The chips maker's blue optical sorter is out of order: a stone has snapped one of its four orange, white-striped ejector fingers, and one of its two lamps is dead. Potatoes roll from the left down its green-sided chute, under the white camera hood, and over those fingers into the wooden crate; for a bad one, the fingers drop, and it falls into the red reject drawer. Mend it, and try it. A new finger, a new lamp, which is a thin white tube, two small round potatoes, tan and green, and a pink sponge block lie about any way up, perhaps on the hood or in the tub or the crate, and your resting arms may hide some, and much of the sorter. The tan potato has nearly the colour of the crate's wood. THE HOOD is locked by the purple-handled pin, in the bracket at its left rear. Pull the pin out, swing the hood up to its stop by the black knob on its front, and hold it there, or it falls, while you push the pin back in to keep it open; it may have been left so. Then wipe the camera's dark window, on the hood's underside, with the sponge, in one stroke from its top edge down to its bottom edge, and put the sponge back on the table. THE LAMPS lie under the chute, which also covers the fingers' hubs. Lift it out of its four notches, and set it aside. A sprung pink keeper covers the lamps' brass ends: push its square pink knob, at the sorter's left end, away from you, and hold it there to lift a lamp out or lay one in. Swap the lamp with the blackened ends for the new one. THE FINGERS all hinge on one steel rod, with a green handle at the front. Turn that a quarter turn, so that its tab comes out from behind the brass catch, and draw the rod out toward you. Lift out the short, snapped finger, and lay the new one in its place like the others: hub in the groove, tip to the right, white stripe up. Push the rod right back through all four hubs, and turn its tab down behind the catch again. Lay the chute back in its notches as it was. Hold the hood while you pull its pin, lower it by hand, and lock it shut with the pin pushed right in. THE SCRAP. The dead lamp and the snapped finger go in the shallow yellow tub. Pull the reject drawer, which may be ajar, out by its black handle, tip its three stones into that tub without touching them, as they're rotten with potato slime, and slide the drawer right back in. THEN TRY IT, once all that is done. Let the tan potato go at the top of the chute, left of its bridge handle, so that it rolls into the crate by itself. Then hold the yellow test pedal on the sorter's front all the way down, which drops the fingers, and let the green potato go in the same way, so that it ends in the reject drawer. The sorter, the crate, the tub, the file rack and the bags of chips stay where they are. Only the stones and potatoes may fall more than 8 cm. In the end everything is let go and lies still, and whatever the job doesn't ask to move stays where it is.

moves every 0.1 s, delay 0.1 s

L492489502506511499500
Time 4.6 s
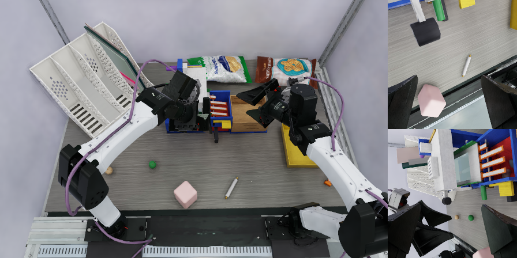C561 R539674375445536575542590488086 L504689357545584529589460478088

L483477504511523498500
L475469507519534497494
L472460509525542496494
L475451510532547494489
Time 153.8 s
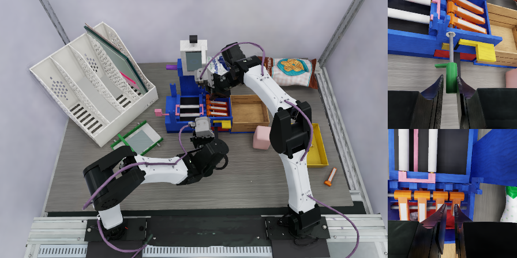C561 R515709405434575510494482598011 L514712366509534594596473501015

R541470492501503499509
R532468493502503500507
R526472493
R518483496501503499500
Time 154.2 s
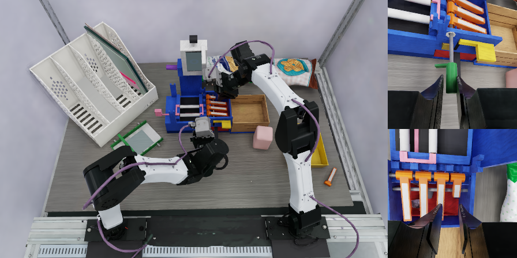C561 R522707404435575510496483598022 L514712366509534594596473501015

R514491499501503498500
R512495501501504497500
R510497503501504497500
R510499503501505497500
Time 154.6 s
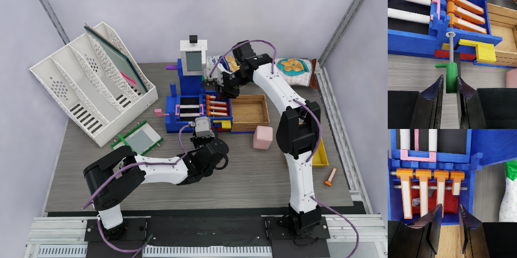C561 R521706405434574511496482598022 L514712366509534594596473501015

R510501503500505497500
R511504504500505496500
R512504504499505496500
R513504503499505496500
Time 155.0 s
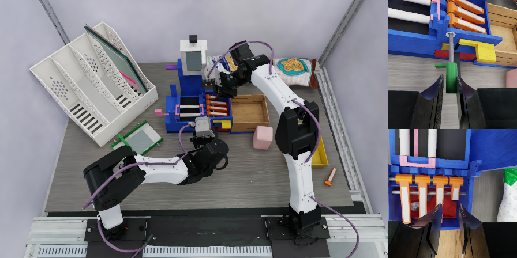C561 R519706405433574511495480598022 L514712366509534594596473501015

R515504503499506496500
R516500505500506497500
R516498506500506497500
R517497505500505497500
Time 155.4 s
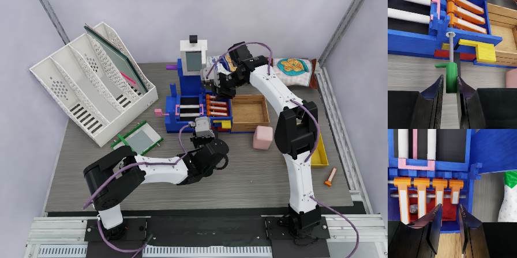C561 R519707405433574511495480598022 L514712366509534594596473501015

R517497504500505497500
R517497504500505497500
R517497504500505497500
R517497504500505497500
R517498503500505497500
R517498503500505497500
R517498503500505497500
R517496504500505497500
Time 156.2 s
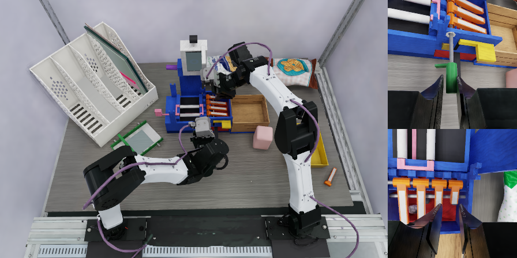C561 R519708405433574512495480598022 L514712366509534594596473501015

R516495504500505497500
R513495502500504497500
R512495502500504497500
R512494502500503498500
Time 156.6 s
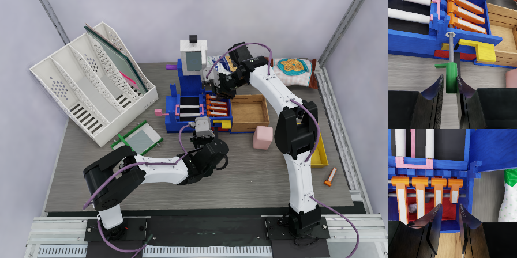C561 R519708405434574512496480598022 L514712366509534594596473501015

R511494501500503498500
R511494501500503498500
R511494501500503498500
R511494501500503498500
R511494501500503498500
R511494501500503498500
R510494501500503498500
R507494500
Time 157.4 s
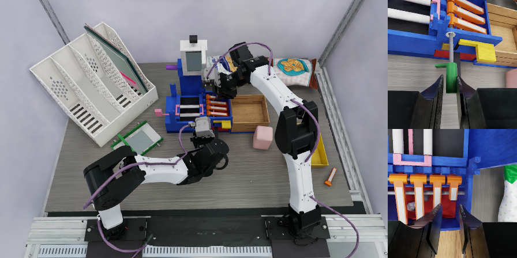C561 R521709406435575513498481598022 L514712366509534594596473501015

R504493499
R501493498
R501492498
R500492498
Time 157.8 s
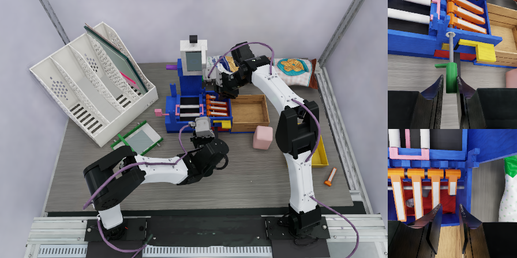C561 R522709406436576514499481598022 L514712366509534594596473501015

R502485493
R504479488499500500500
R504479488
R504480490
R501486496
R499491500
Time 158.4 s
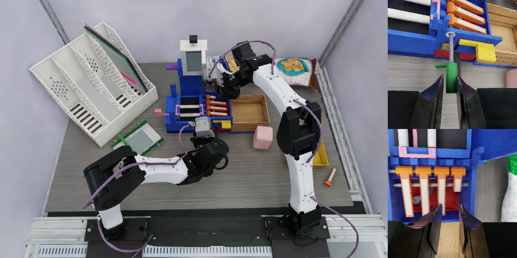C561 R523707404437577512499483599022 L514712366509534594596473501015

R497494503503499501500
R496496505503499502500
R496498507503499502500
R496500508504500502500
R496499508503499502500
R496500506503499501500
